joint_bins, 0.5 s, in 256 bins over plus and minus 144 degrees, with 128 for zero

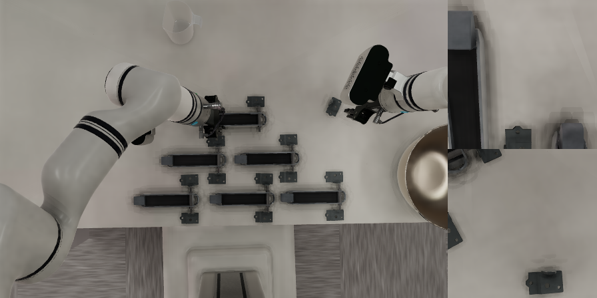R joints 54 84 -147 -46 -88 -56 -227, 408 -270 48, 8 8 -99, 90 -43 4, 30. L joints -69 -114 133 22 90 57 71, 382 25 21, 0 -31 -95, 100 0 0, 30. Camera 295 20 720, 3 0 -100, -2 -100 0

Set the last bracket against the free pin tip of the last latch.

131 132 127 132 127 127 129 127 128 128 128 128 128 128 128 0
